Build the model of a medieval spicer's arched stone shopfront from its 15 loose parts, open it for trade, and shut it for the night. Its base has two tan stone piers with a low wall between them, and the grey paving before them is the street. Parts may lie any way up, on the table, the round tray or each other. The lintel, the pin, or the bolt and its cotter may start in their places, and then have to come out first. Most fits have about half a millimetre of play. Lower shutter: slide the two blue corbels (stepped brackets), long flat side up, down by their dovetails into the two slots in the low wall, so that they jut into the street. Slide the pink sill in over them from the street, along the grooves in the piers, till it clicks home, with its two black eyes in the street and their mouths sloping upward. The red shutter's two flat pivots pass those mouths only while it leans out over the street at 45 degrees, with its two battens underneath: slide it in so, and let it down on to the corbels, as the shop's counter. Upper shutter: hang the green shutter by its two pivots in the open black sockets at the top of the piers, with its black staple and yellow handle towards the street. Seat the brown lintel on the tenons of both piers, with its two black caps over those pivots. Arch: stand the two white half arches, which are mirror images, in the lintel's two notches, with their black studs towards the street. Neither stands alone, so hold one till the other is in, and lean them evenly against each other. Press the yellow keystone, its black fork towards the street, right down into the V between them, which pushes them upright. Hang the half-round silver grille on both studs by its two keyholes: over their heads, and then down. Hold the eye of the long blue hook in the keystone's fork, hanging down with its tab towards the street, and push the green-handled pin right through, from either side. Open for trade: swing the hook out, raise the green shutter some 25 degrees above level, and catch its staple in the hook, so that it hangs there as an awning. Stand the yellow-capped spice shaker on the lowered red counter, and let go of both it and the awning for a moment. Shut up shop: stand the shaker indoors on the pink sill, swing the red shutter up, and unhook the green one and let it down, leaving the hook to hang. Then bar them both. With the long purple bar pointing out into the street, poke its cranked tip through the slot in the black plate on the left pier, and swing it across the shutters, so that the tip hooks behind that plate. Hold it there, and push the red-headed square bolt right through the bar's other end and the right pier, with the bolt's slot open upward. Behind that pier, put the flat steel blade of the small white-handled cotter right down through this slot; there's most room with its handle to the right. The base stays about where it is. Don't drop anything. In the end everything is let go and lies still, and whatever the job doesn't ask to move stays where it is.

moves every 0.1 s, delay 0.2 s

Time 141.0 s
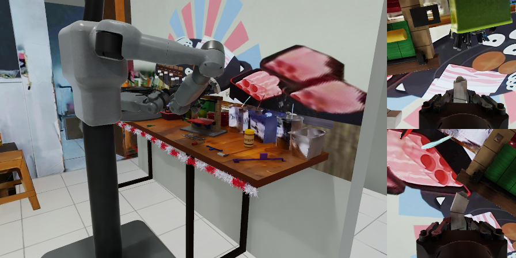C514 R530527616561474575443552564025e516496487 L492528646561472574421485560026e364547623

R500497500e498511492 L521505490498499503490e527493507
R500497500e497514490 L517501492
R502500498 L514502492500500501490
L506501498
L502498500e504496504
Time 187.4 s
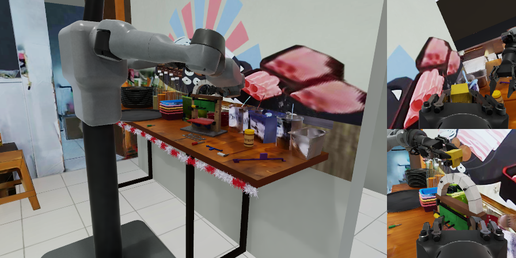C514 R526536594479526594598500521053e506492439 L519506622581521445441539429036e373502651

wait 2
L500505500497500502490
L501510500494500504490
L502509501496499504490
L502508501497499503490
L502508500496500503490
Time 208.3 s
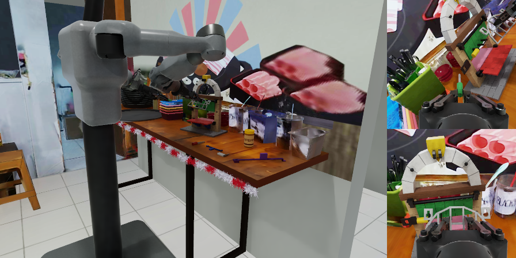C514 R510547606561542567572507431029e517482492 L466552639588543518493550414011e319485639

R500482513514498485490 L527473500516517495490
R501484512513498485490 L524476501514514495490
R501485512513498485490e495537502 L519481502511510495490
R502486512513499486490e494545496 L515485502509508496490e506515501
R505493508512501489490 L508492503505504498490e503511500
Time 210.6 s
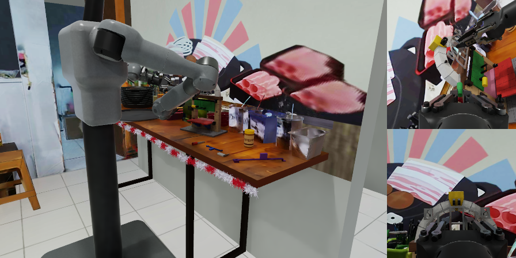C514 R513529617561474575577500437029e511509496 L482536638595531496473577443011e324494641

R504499504501500499490
R505499505e495517491
R504499505e494522487
R506503499
R505503500
R504502503e493518491
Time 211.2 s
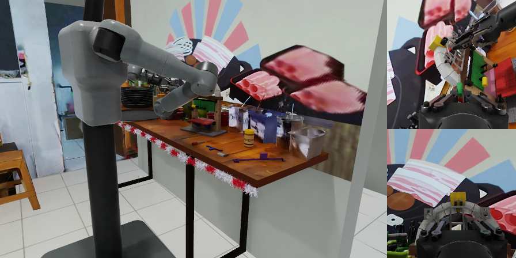C514 R514528619560472575578500437029e509514493 L482536638595531496473577443011e324494641

R503501503e491522488
R505504498
R503503498
hold
hold
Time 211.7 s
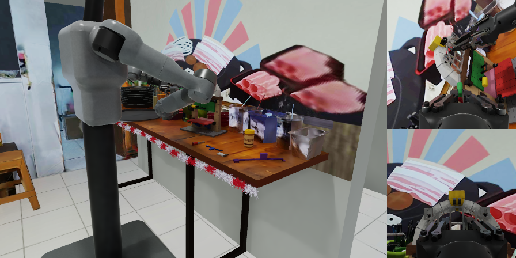C514 R515529620561472574577500437029e507520490 L482536638595531496473577443011e324494641

hold
R501500501
R502500502
R503500503e494512496
R503499504e492515495
R505502502
R504502502
R502500502
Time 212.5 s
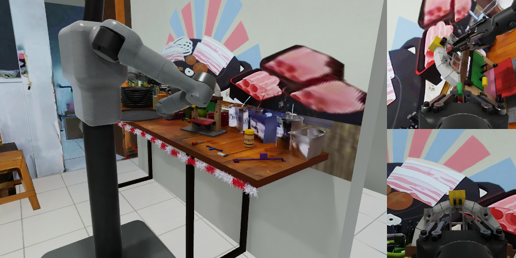C514 R516529622561472575578500437029e506523489 L482536638595531496473577443011e324494641

Re497506500
Re497506500
hold
hold
hold
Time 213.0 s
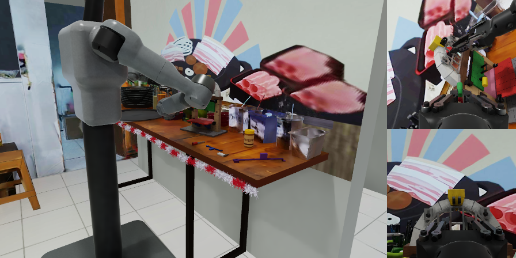C514 R517529622561472574577500437029e505524488 L482536638595531496473577443011e324494641

R500502500
R500504500
R500506500
R499508500e493512498
R499507500e493511497
R500507499
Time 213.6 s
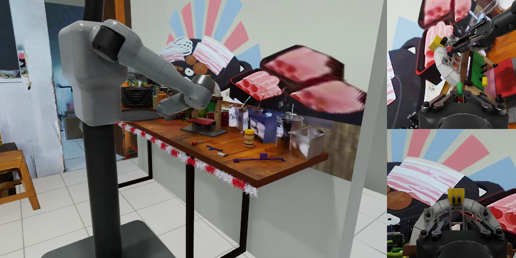C514 R517529622561471574578500437029e505525488 L482536638595531496473577443011e324494641

R500506499
R500506499
R500506499
R500506499
R500506499
R500506499
R500506499
R500506500
R500506500
R500506499
R500506499
R500504499499502501490
R501503498499502501490
R500503499
R500503499499499501490
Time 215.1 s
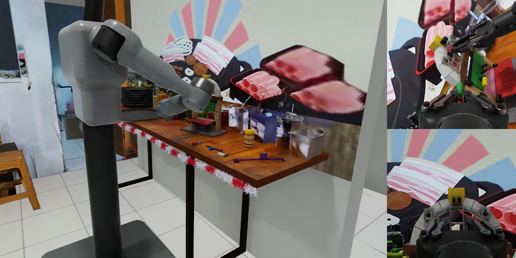C514 R517529622561471574577500436030e503527487 L482536638595531496473577443011e324494641

R500503500e496507495
R502503500499501501490e494509497
R501503499
R501503499
R501503499
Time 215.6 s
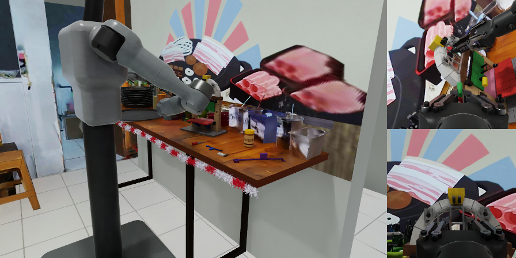C514 R517529622561472574577500436030e502529486 L482536638595531496473577443011e324494641

R500503499
R500503499
R501503499e497505498
R501503500e497505498
R501503499
R501503499
R501503500
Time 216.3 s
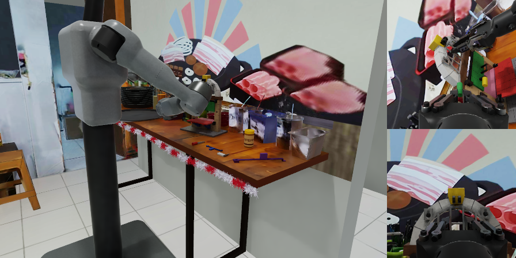C514 R517529622562473574577500436030e501530485 L482536638595531496473577443011e324494641

R501503500
R501503500
R501503500
R501503500
R501503499
R501503499
R501503499
R501501499
R501498499
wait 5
R501499501
R502499501
R502499502
R502499502
R501499502
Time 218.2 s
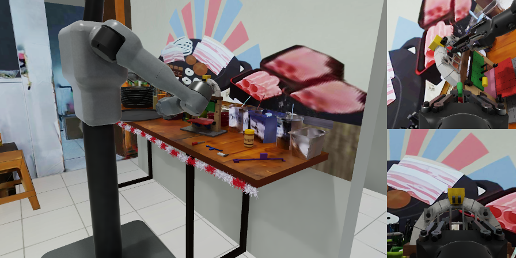C514 R517529622562473574577500436029e501530485 L482536638595531496473577443011e324494641

hold
hold
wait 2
R500497501
R500497501
R501497502
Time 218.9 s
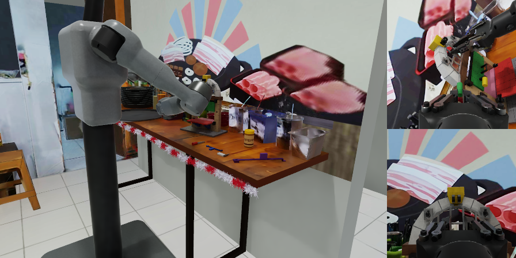C514 R518530623562474574576500435029e501530486 L482536638595531496473577443011e324494641

R500497502
R500497501
R500497501
R500497501
R500497501
R500497501
R500497501
R500497501
R500497501
R500498500
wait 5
R499499500
R498501500
hold
R499501500
R499502500
R499502500
R498502500
R498502500
R499502500
R499502500
R499502500
R499502500
R499502500
R499502500
R499502500
R498502501
R497502501
R497503501
R497505501
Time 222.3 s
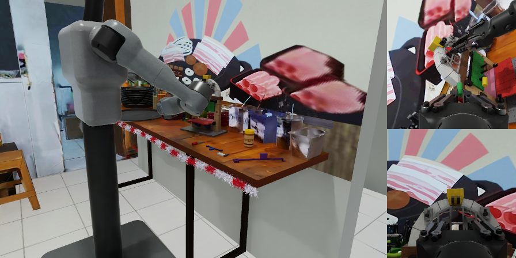C514 R518529623562473573576501435029e501530486 L482536638595531496473577443011e324494641

R498505501
R498504501
R498503501
R498503501
R498503501
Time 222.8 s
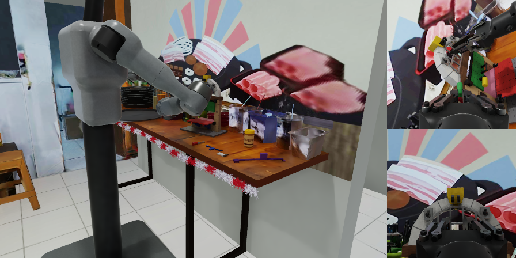C514 R518529623563473573576501435029e501531486 L482536638595531496473577443011e324494641

R498503501
R498503501
hold
hold
hold
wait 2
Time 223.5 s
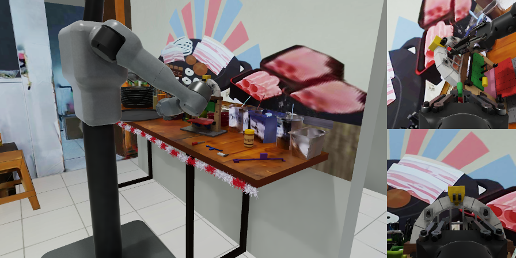C514 R517530623562473574576500436029e501531486 L482536638595531496473577443011e324494641

R500501499
R500501499500500500514
R500500500500500500508
R501499500501500500506
hold
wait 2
